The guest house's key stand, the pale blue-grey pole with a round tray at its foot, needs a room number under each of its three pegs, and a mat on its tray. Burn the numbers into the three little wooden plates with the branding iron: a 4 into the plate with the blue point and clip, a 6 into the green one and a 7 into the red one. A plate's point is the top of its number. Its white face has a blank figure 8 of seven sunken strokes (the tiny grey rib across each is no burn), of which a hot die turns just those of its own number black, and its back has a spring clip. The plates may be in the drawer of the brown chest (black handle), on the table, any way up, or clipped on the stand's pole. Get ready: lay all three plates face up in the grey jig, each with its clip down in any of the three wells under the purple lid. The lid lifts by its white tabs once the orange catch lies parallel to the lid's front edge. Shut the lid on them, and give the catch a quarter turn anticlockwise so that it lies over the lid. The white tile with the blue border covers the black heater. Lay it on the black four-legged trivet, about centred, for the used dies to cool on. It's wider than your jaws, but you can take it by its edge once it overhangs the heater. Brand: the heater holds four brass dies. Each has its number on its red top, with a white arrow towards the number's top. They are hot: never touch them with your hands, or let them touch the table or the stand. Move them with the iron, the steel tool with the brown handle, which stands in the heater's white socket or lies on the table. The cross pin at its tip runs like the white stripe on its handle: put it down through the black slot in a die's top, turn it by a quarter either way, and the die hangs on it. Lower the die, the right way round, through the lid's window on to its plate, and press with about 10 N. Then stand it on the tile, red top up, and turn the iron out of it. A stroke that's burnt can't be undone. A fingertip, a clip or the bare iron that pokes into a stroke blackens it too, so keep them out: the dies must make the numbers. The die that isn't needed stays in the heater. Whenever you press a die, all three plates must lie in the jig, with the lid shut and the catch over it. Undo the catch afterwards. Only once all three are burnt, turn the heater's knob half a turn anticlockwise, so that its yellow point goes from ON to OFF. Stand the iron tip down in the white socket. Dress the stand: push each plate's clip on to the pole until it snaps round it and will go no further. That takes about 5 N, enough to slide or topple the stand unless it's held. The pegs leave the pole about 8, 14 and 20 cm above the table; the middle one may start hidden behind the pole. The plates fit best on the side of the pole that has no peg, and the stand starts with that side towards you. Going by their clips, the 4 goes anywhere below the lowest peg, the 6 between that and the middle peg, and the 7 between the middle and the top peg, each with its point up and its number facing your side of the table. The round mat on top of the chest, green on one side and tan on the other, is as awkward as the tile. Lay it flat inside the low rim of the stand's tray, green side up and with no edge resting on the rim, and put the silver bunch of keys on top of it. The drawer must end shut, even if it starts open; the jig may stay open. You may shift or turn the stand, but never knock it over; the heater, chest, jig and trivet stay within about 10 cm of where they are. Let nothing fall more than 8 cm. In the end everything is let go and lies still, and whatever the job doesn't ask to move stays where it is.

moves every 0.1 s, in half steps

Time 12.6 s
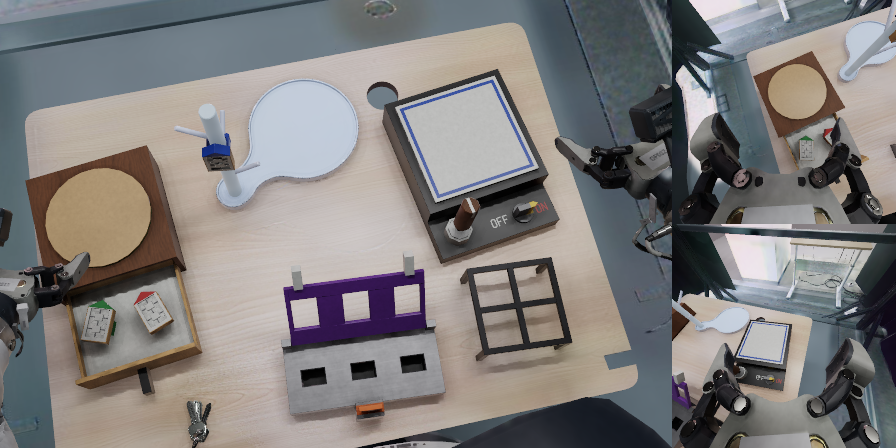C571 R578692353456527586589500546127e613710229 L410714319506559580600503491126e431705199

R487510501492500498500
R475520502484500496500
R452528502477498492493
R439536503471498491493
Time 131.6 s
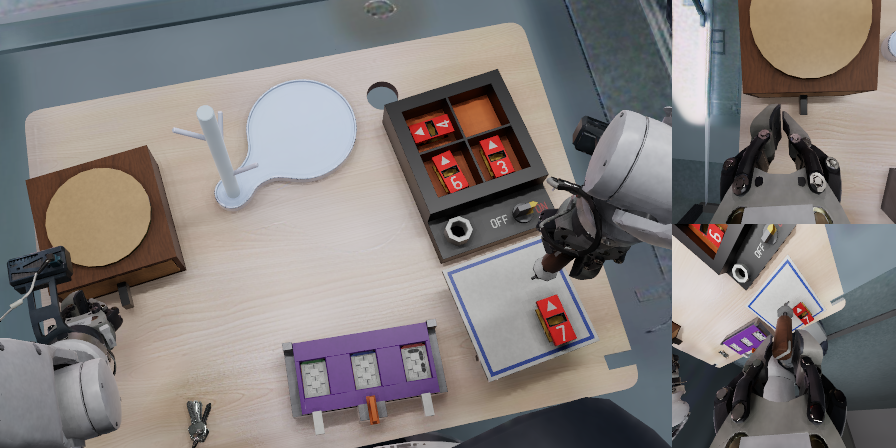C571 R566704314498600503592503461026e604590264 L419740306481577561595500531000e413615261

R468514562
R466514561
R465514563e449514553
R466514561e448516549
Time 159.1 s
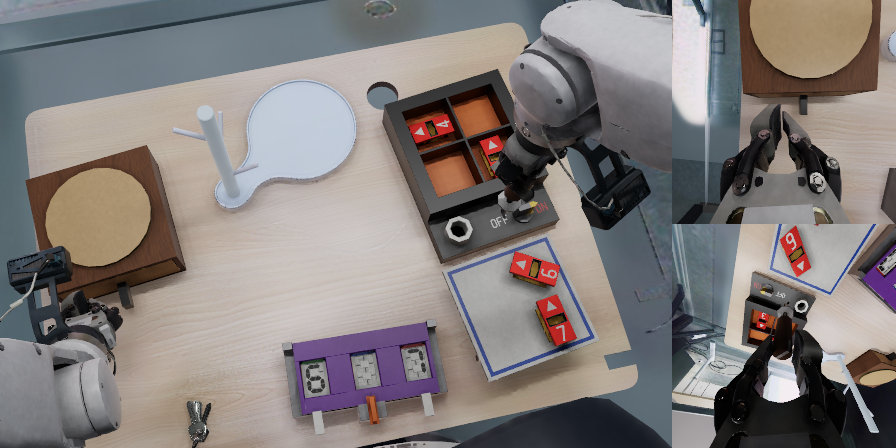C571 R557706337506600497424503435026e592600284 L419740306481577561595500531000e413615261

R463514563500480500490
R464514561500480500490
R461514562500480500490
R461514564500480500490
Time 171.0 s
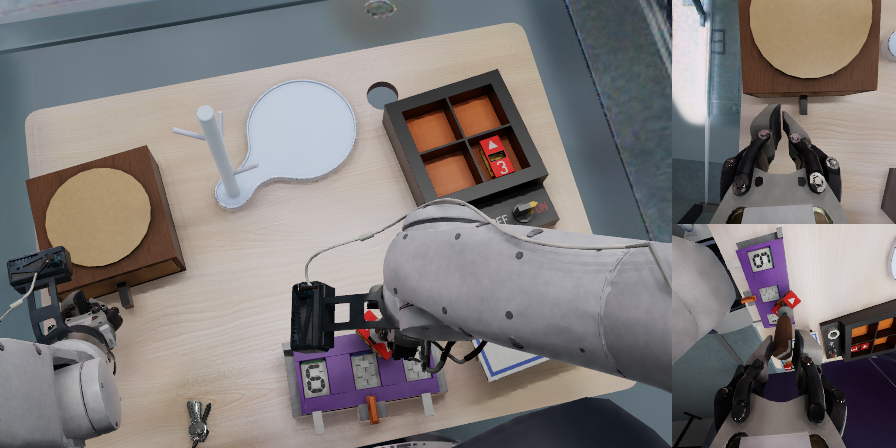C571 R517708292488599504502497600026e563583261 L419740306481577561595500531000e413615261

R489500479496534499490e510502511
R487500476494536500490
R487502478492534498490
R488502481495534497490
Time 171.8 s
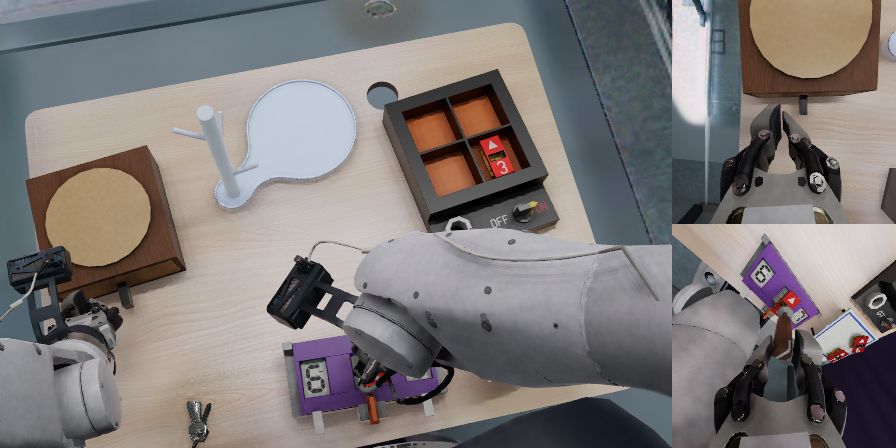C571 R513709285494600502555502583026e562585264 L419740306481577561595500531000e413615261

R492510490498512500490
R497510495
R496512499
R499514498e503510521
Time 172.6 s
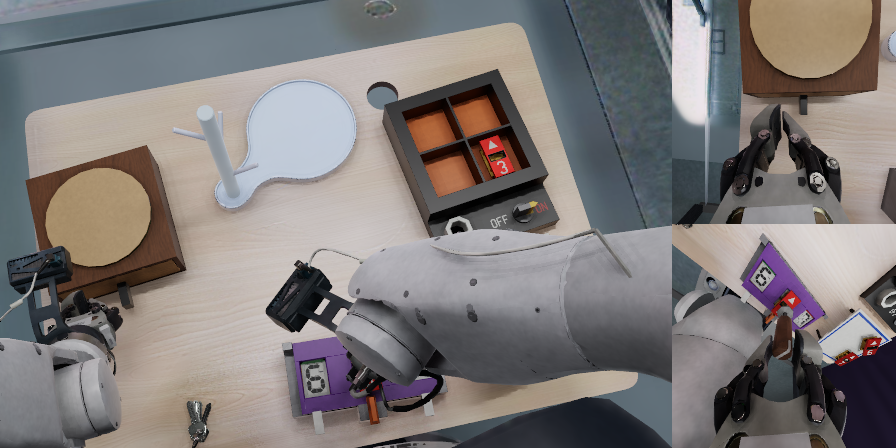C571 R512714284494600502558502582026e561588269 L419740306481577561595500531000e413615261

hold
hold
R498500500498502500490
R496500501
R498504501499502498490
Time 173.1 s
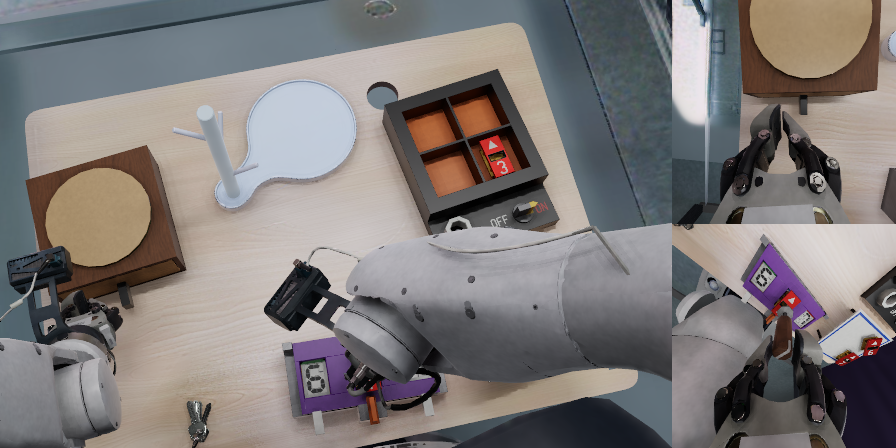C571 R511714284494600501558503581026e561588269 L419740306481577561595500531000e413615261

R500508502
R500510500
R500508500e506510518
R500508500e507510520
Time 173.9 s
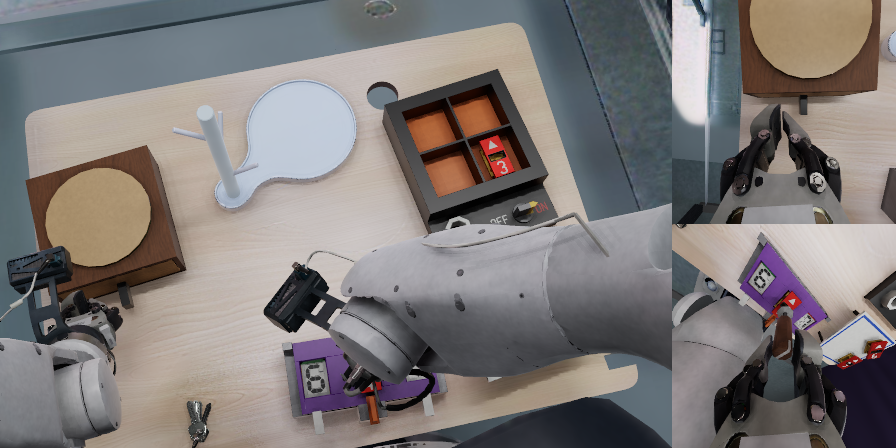C571 R511718284495600501559502581026e560591273 L419740306481577561595500531000e413615261

R502510500
R502506500e507508514
R502504500e507508512
R503504497
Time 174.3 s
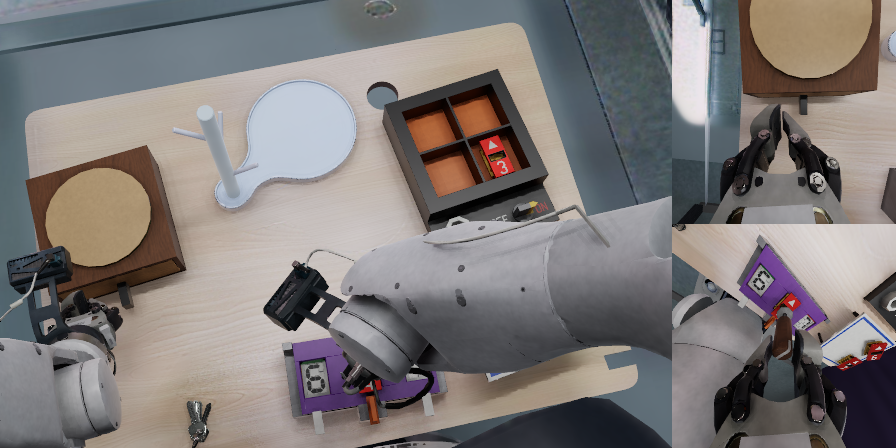C571 R511718285495600501559502581026e560591275 L419740306481577561595500531000e413615261

R503504497
R503504497
R503504497
R503504497
R503504497
R503504497
R503504497
R503504497
R503504497
R503504497
R503502497
R503502497
R503498497502502500490
R503496497
R503494497
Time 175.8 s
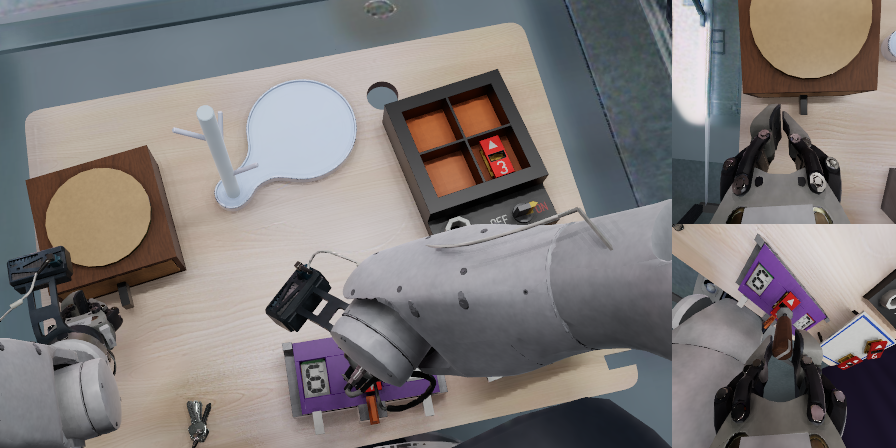C571 R511718285495600502560502580026e561591274 L419740306481577561595500531000e413615261

R500492498
R499490498
R499490498
R498486500
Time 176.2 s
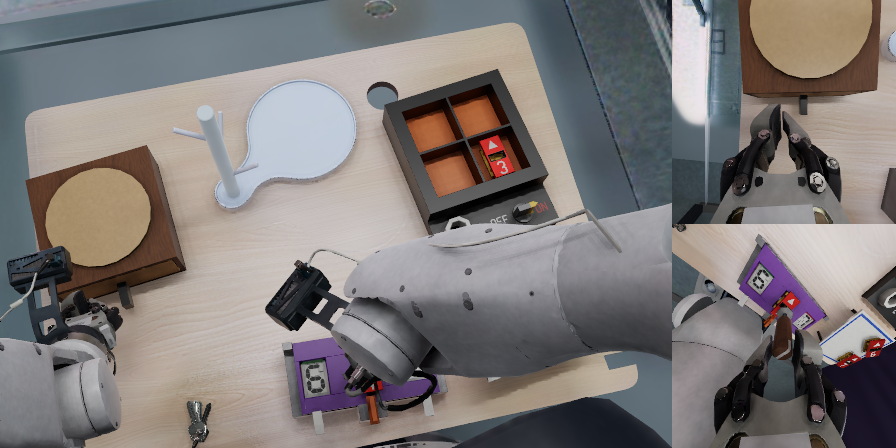C571 R511716285495600502560501580026e562590274 L419740306481577561595500531000e413615261

R498482500
R499482498
R497484497
R497490497e514500503
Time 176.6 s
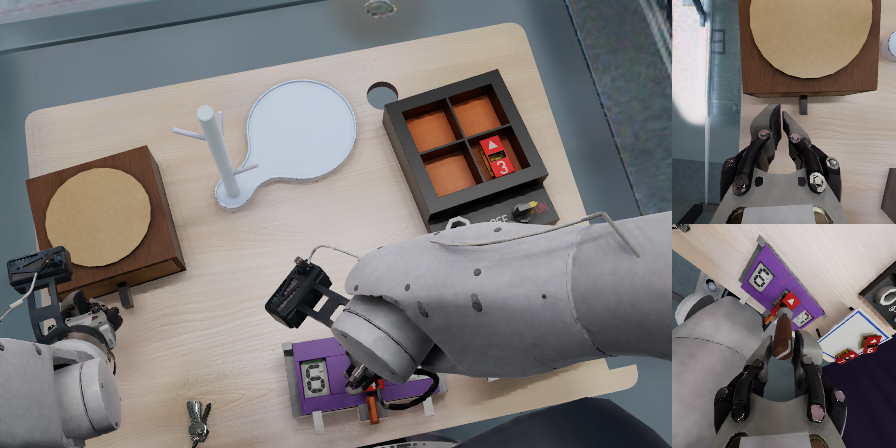C571 R512714285495600502560501580026e563589272 L419740306481577561595500531000e413615261

R496494499e511502507
R499498498
hold
hold
R499484498
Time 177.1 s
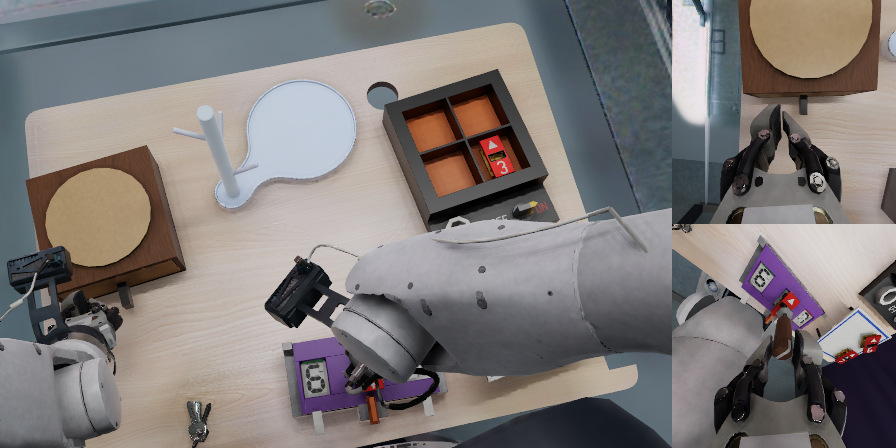C571 R512713285495600502560502580026e565589273 L419740306481577561595500531000e413615261

R499470498
R517466515502496500490
R538470528501494502490
R557484537502496500490
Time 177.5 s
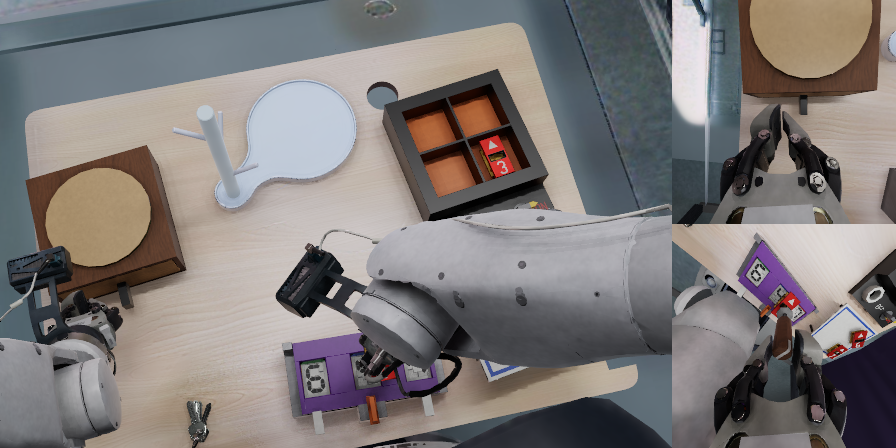C571 R516707288494600502557501582026e572587270 L419740306481577561595500531000e413615261

R562496539500496500490
R563502537500494500490e559508513
R562502539500496500490e563512514
R561502536498496501490
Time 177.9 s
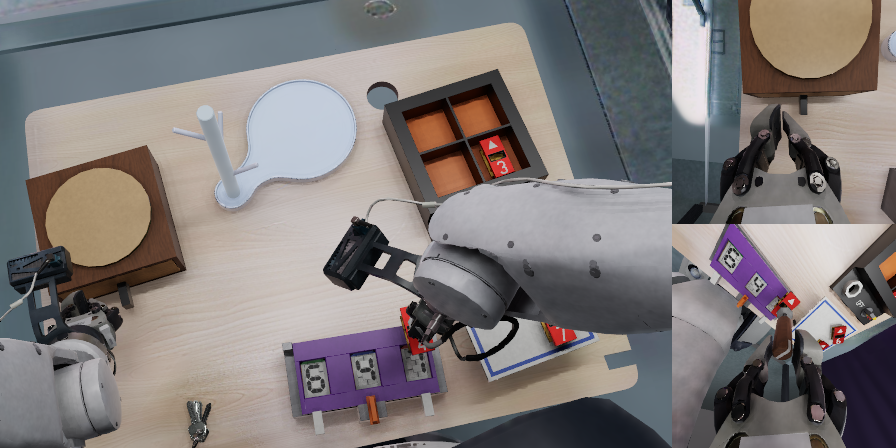C571 R529707296494600503552501585026e583588271 L419740306481577561595500531000e413615261

R561502536498494500490
R560502538500496500490
R560502540500496500490
R559500538500496500490e551516503
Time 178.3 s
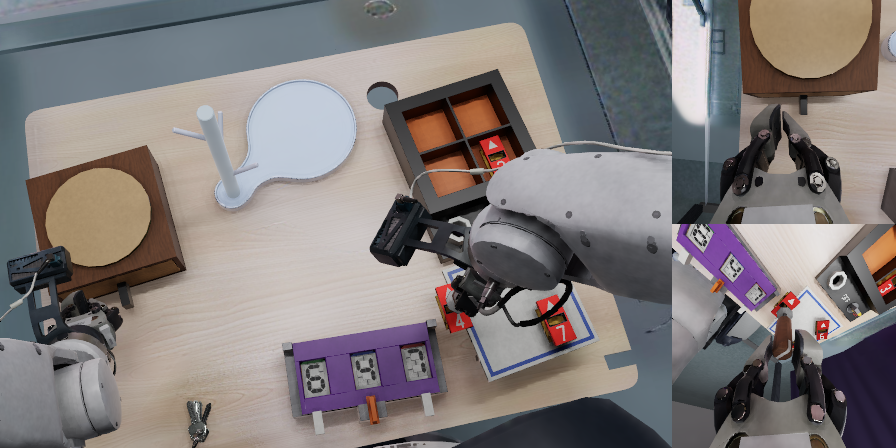C571 R539707303494600502548501588026e590589271 L419740306481577561595500531000e413615261

R537500524e538512504
R527502517500500502490
R528504520500496500490
R529504522
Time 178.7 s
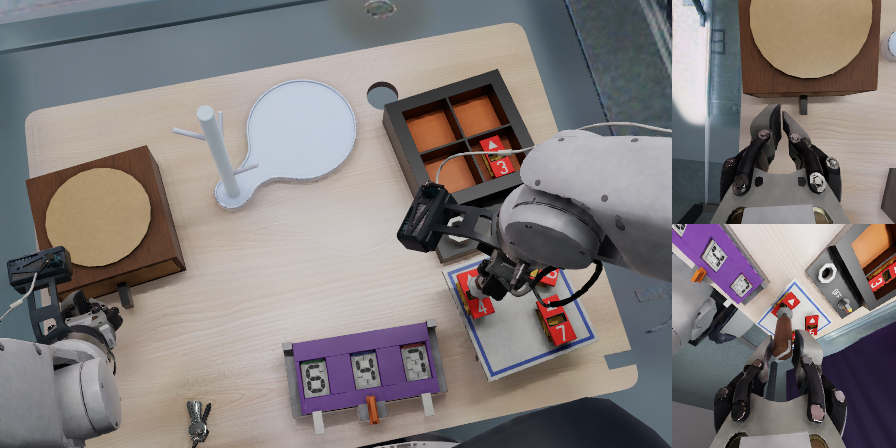C571 R547708308494600502545501589026e596591271 L419740306481577561595500531000e413615261

R525502517500498500490
R516502510
R511506507
R509510506
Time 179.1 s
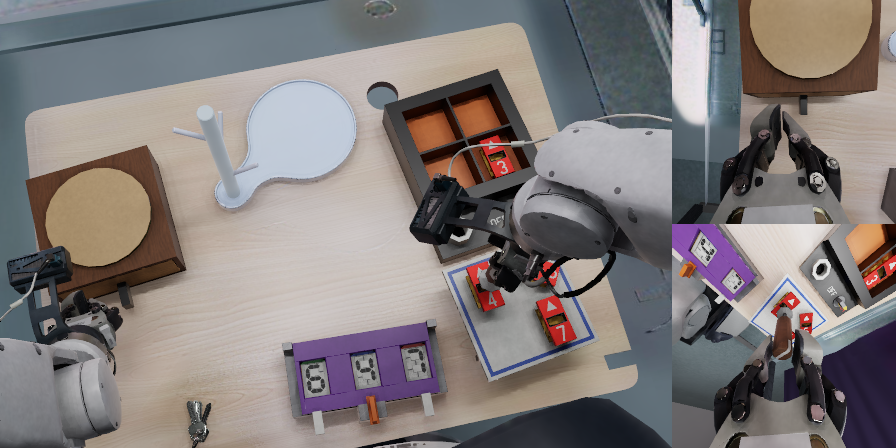C571 R550709310494600502544501590026e598592271 L419740306481577561595500531000e413615261

R509512506
R507508506e511508507
R503508503e511510507
R500512500
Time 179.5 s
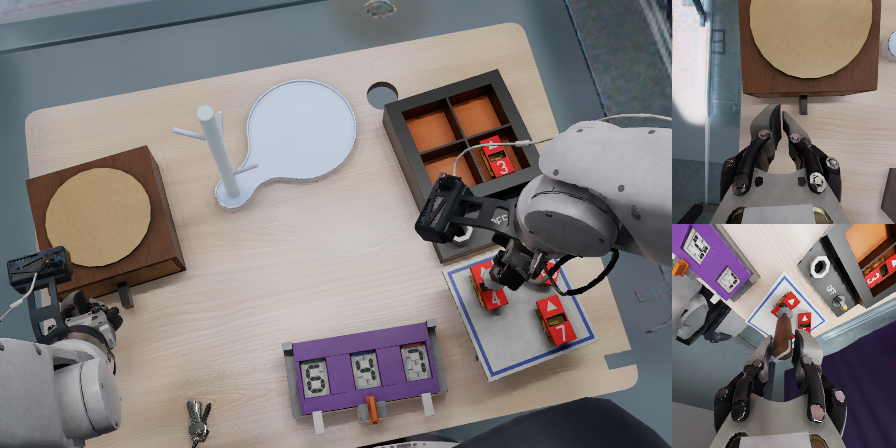C571 R552711311494600502545501589026e599593273 L419740306481577561595500531000e413615261

R498510500
R498506500
hold
hold
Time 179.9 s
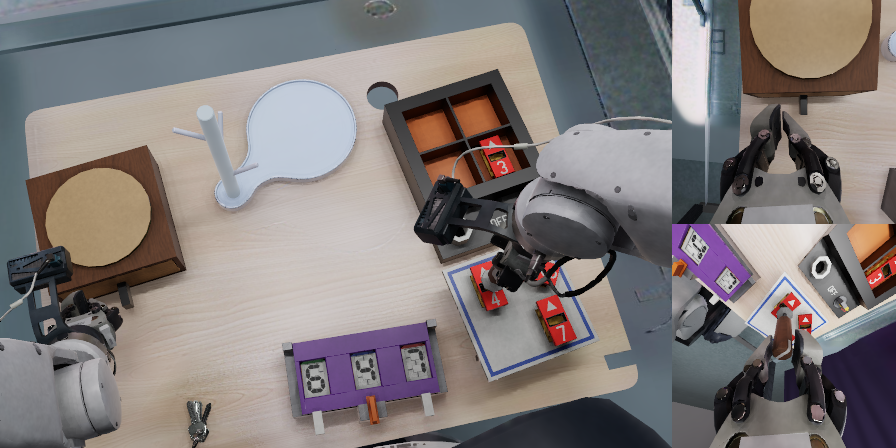C571 R552712310494600502545501589026e599594274 L419740306481577561595500531000e413615261

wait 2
R500500500500514502490
R500500500500532502490
R500500498500538500490
R500500498500538500490
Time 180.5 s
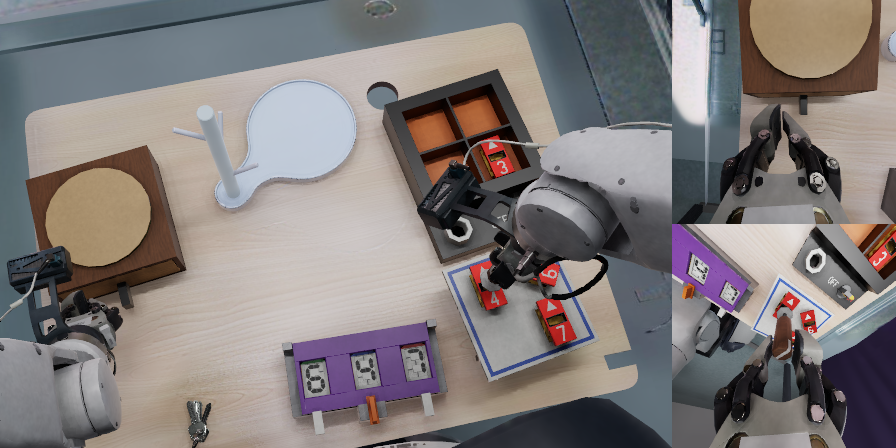C571 R552712311494600503564502577026e600594274 L419740306481577561595500531000e413615261

R500500498500536500490
R500498500500536500490
R498498500500538500490e516510502
R498498500500538500490e519512505
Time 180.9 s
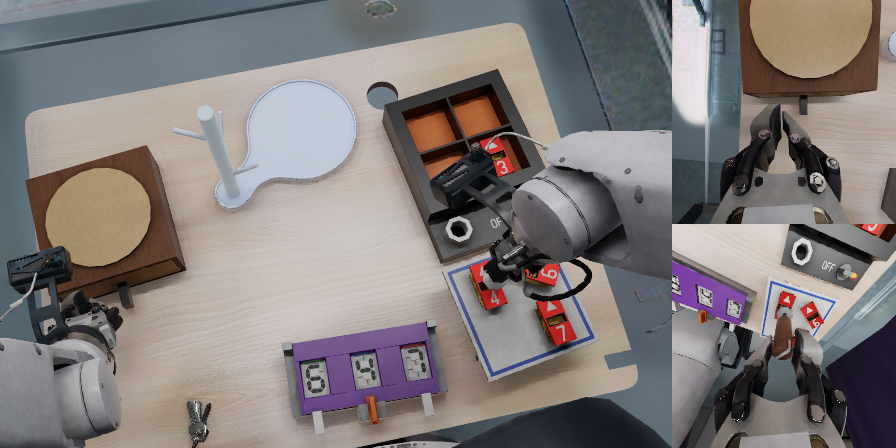C571 R552712311496600505581501559026e601594274 L419740306481577561595500531000e413615261

R495500497500536502490
R497500497500536500490
R499500498500538500490
R499500498500536502490
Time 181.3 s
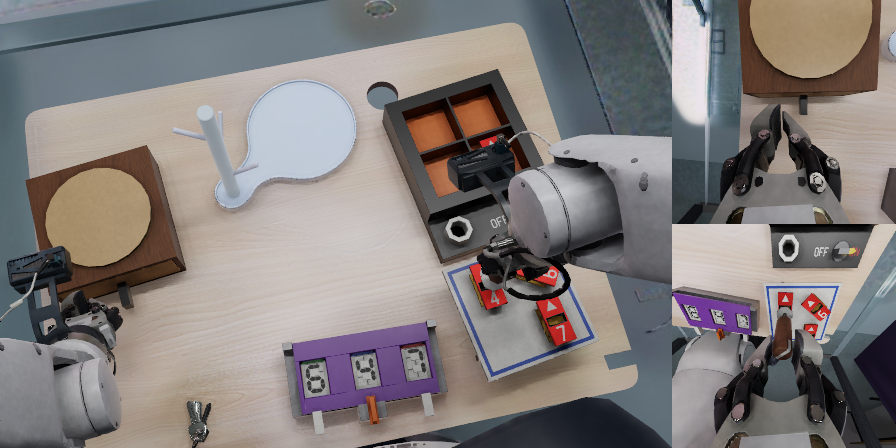C571 R552712311497600506594501534026e602596275 L419740306481577561595500531000e413615261

R499500498500536502490
R499500498500538500490
R497500497500538500490e511512507
R497500497500536502490e505508505
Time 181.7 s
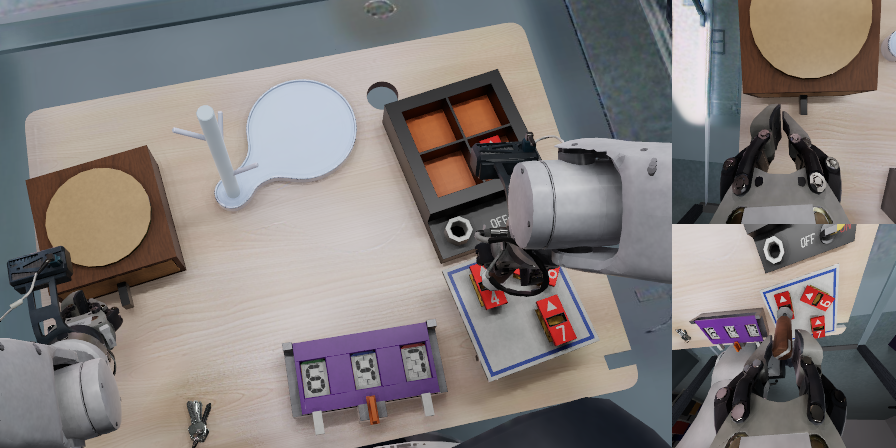C571 R552712311499600507600501506026e605598275 L419740306481577561595500531000e413615261

R497502497500536502490
R500500500500538500490
R498500500500536500490e474484497
R498500500500536500490e459472492
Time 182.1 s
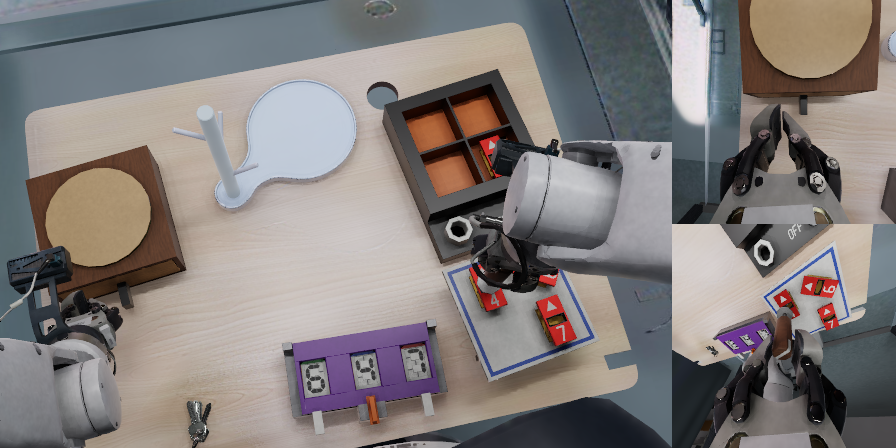C571 R551712310499600506597502475026e603597276 L419740306481577561595500531000e413615261

R505500503500538498490
R503500503500538498490
R501500502500522498490e475484494
Re483488494
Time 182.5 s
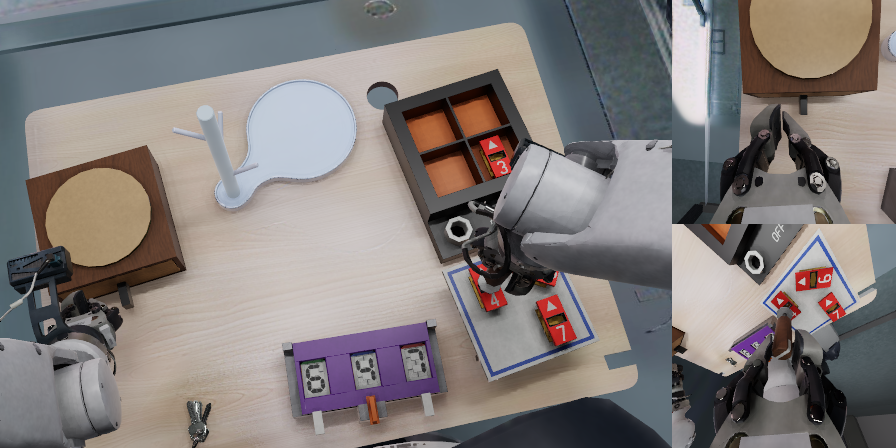C571 R551712310502600507590501456026e597593275 L419740306481577561595500531000e413615261

hold
hold
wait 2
R502498499
R504496499
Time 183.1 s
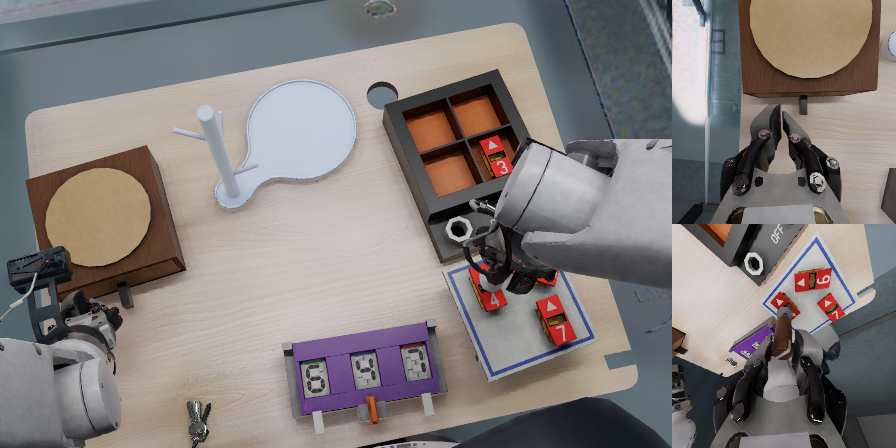C571 R551712310502600507590501455026e596592274 L419740306481577561595500531000e413615261

R504490499500498500490
R502484499e481478479
R500482500e473474475
R503482503
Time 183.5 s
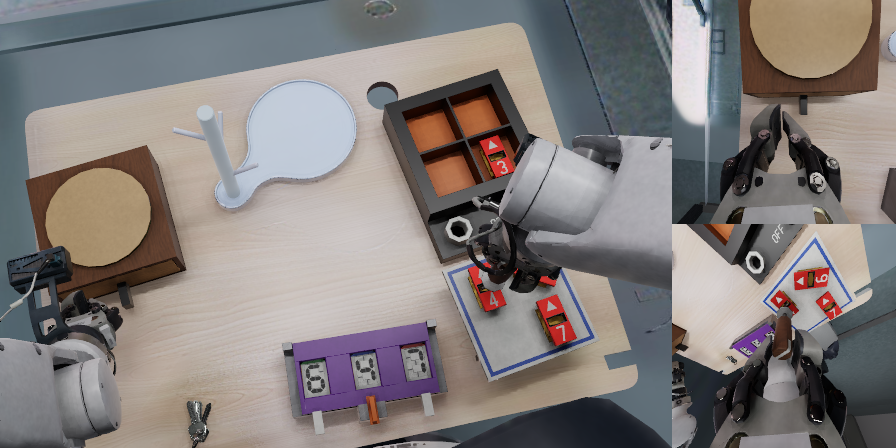C571 R552709310501600506590502456026e594589270 L419740306481577561595500531000e413615261

R504474501
R504466501
R498468508e479478470
R495474513e467478475
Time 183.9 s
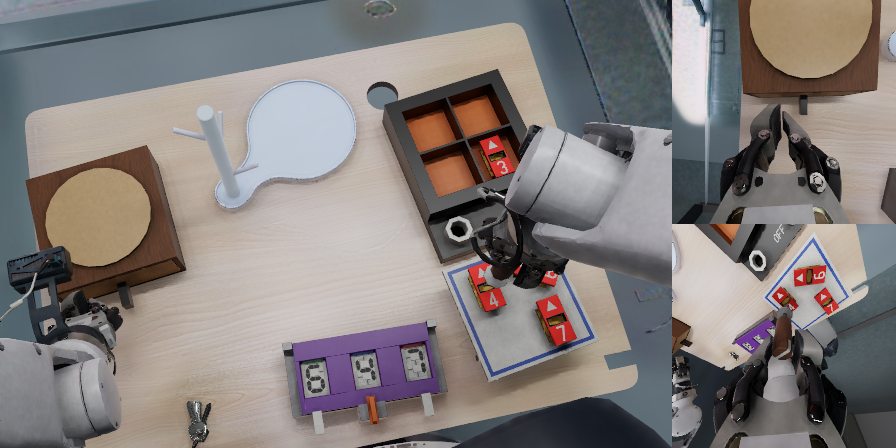C571 R551703310501600506590502456026e592587267 L419740306481577561595500531000e413615261

R494498538
R488522557
R487528550
R485530550e460520543
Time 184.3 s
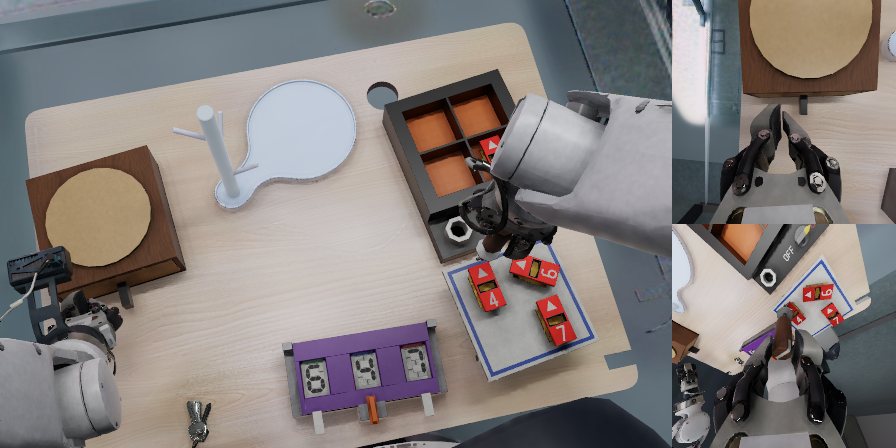C571 R549706320501600507590502456026e587589272 L419740306481577561595500531000e413615261

R484530554e456522542
R491530553
R495518530
R495518521
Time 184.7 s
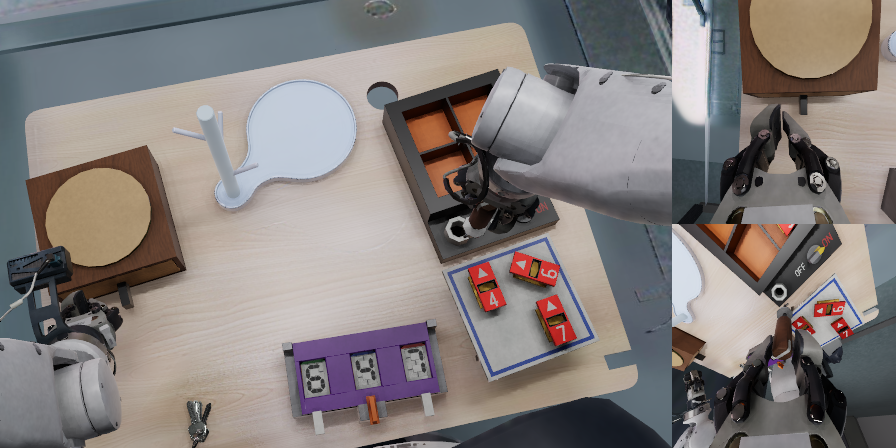C571 R547711329502600507590502456026e581593279 L419740306481577561595500531000e413615261

R494520523
R494520523
R496518517e476512514
R497514514e477508511
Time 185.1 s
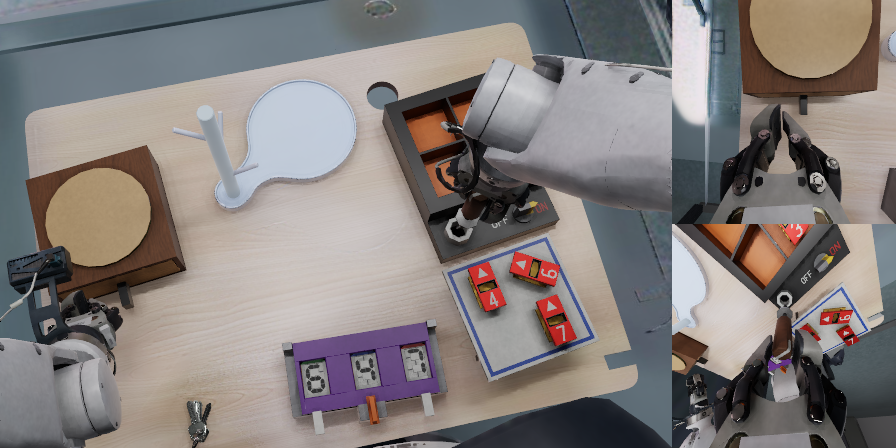C571 R546714333501600507590502456026e578595282 L419740306481577561595500531000e413615261

R500510508
R499510504
R500514502
R502516500
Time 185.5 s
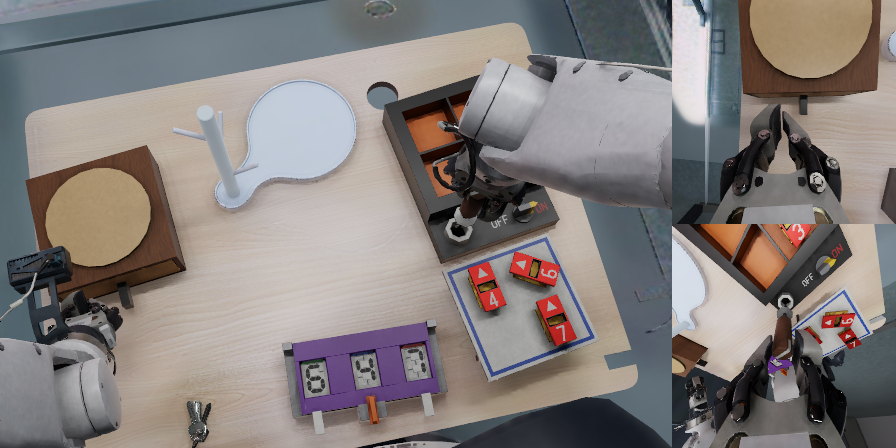C571 R545716334501600507590502456026e576597284 L419740306481577561595500531000e413615261

R502518500
R500512500
R500506500
hold
